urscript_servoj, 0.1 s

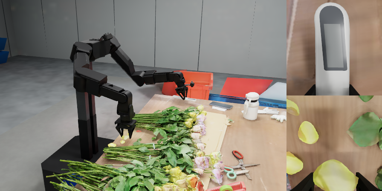R joints -68 56 78 -55 10 77 -6, 439 -508 67, 0 4 -100, 100 -2 0, 46. L joints 43 -7 -6 58 11 -8 -80, 613 214 55, 34 -6 -94, -17 -99 1, 33. Camera 973 -1739 788, -31 89 -34, 94 33 0
servoj([-1.1847, 0.9724, 1.3675, -0.9523, 0.1787, 1.3505, -0.1111]) # right
rq_move(138) # right
servoj([0.7436, -0.1243, -0.1043, 1.0067, 0.1934, -0.1383, -1.3953]) # left
rq_move(171) # left

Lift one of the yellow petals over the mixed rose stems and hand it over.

servoj([-1.1152, 0.9774, 1.2157, -1.0381, -0.1257, 1.4078, 0.1911]) # right
rq_move(143) # right
servoj([0.5393, -0.1957, -0.0358, 1.2950, 0.2153, -0.0997, -1.4881]) # left
rq_move(204) # left
